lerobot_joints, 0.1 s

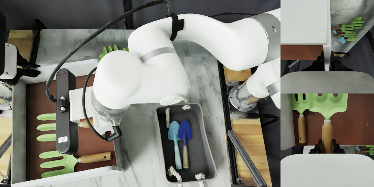R joints 20 13 -103 -2 75 9, -196 33 410, -5 26 -96, 98 17 0, 21. L joints -27 -69 -30 25 69 -40, -40 244 395, 11 -63 -77, 98 18 0, 11. Camera -333 -72 1007, 34 0 -94, 1 -100 0
{"right_j1.pos": 19.7, "right_j2.pos": 12.8, "right_j3.pos": -103.5, "right_j4.pos": -1.6, "right_j5.pos": 74.8, "right_j6.pos": 8.9, "right_grip.pos": 24, "left_j1.pos": -26.5, "left_j2.pos": -69.1, "left_j3.pos": -29.7, "left_j4.pos": 25.0, "left_j5.pos": 69.1, "left_j6.pos": -40.2, "left_grip.pos": 13}

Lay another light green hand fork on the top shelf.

{"right_j1.pos": 22.2, "right_j2.pos": 17.1, "right_j3.pos": -104.3, "right_j4.pos": -2.2, "right_j5.pos": 71.7, "right_j6.pos": 11.2, "right_grip.pos": 0, "left_j1.pos": -26.5, "left_j2.pos": -69.1, "left_j3.pos": -29.7, "left_j4.pos": 25.0, "left_j5.pos": 69.1, "left_j6.pos": -40.2, "left_grip.pos": 0}
